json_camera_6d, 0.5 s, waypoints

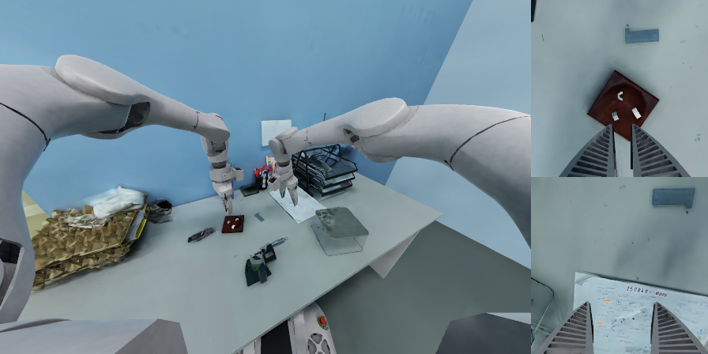R 126 121 794, 20 75 62, -65 -38 66, 79. L -179 160 714, 1 86 50, 61 39 -69, 21. Base. Camera 603, -1 -86 -50
{"right": {"position": [0.126, 0.121, 0.794], "rotation": [-0.738, 0.535, -0.412, -0.645, -0.379, 0.663], "gripper": 0.079}, "left": {"position": [-0.179, 0.160, 0.714], "rotation": [0.792, -0.315, 0.523, 0.610, 0.392, -0.688], "gripper": 0.021}, "base": [0.000, 0.000, 0.000]}

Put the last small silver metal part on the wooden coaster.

{"right": {"position": [0.126, 0.121, 0.794], "rotation": [-0.739, 0.534, -0.411, -0.644, -0.380, 0.665], "gripper": 0.080}, "left": {"position": [-0.180, 0.159, 0.712], "rotation": [0.791, -0.314, 0.525, 0.611, 0.393, -0.687], "gripper": 0.023}, "base": [0.000, 0.000, 0.000]}
